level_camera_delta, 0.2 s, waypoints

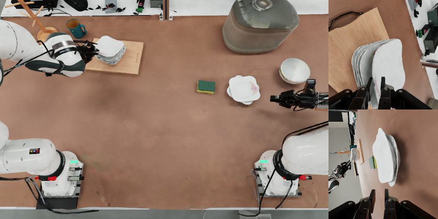R 551 928 413, -88 39 25, 35 91 -21, 20. L -391 899 692, 41 69 60, 43 -73 53, 18. Camera 1032, -1 93 36, 100 1 0

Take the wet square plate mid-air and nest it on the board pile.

R507545518497508504499 L489457480499502498501
